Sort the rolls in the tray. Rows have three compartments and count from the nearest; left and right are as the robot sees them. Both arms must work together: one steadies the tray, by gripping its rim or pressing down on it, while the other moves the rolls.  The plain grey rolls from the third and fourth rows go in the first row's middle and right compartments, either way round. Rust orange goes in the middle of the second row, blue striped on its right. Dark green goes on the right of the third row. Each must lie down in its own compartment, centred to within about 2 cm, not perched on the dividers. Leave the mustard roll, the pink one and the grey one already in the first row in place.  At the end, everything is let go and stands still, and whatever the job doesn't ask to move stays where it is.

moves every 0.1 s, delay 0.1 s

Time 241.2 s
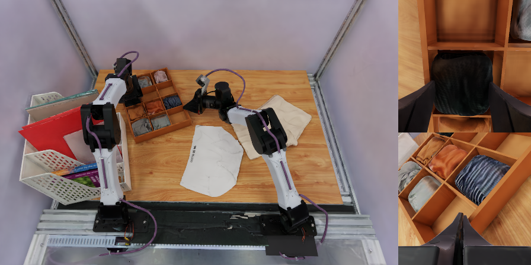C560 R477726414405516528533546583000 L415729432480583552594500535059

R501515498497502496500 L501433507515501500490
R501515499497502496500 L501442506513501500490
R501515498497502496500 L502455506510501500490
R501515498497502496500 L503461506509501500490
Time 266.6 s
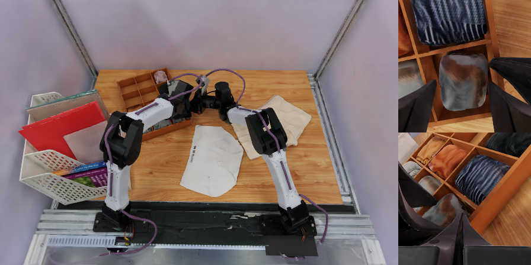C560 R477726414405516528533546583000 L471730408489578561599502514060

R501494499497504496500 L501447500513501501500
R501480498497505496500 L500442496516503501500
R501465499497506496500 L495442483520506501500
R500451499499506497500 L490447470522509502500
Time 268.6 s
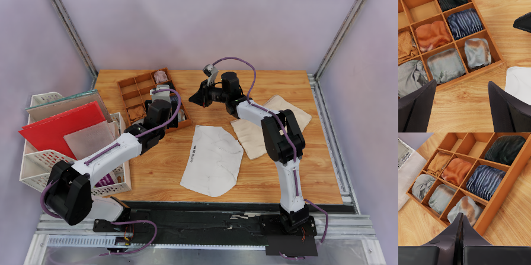C560 R486707409411523540546547575000 L463697387503545589600501495060

R519493485502505501500 L499494497
R518489492504505502500 L499496497
R517490496504505502500 L500497498
R517494495503505501500 L500497498
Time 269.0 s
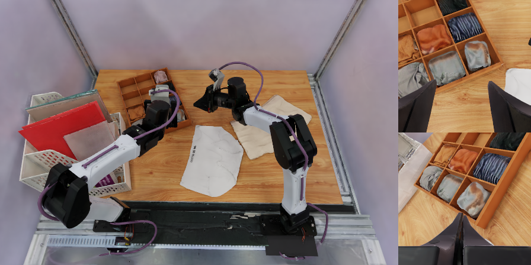C560 R491704402412524542548548574000 L463695387504543590600502495060

R515495496503505501500 L500497498
R513496497503505501500 L500497498
R512497499503504501500 L500497499
R511498499503504501500 L500498499
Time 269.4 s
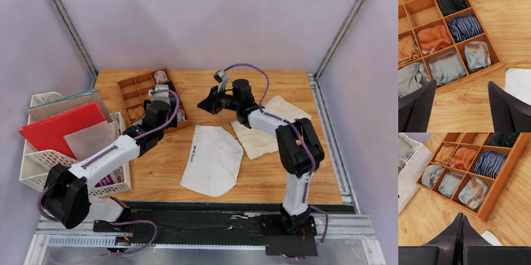C560 R494702399414523544550548572000 L463695386504543590600501495060

R509500501502503501500
R508500500502503501500
R508500500502503501500
R508500500502503501500
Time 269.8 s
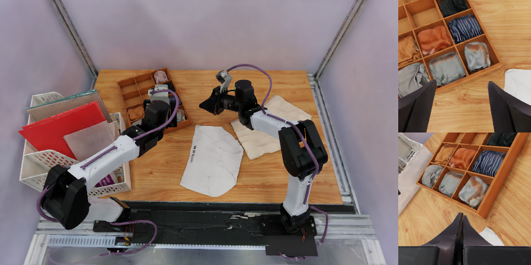C560 R496701398414523546551548571000 L462694386504542591600501495060

R507500501503503501500
R505501503503502501500
R504502504502502501500
R504503504
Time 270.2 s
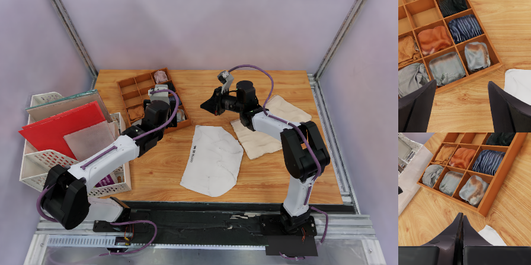C560 R497700397415523547552548571000 L462694386504542591600501495060

R504503504
R503503503
R502503502
R500502501
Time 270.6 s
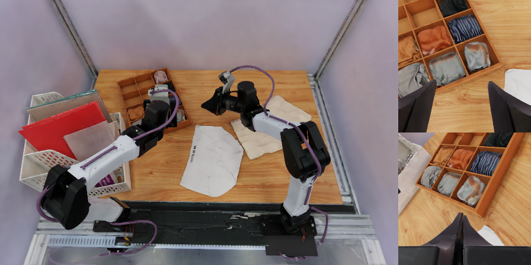C560 R498700398415522548552547571000 L462694386504542590600501495060

R500502501
R500503500
R500503500
R500504500
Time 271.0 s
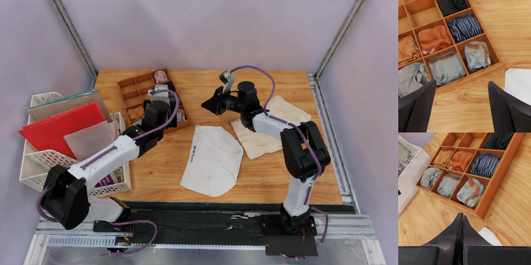C560 R498700398415521549552546571000 L462695386504543590600501495060

R500504500
R500503500
R500504500
R500503500
R500503500
R500503500
R500503500
R500503500
R500503500
R500503500
R500503500
R500503500
R500502500
hold
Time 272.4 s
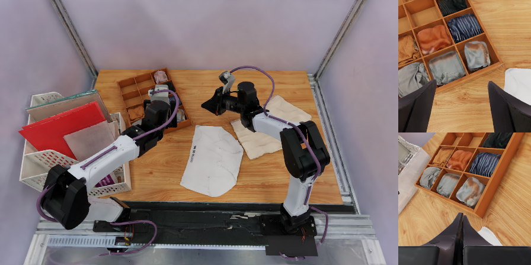C560 R498701398415521549552547571000 L463695386504543590600501495060

done
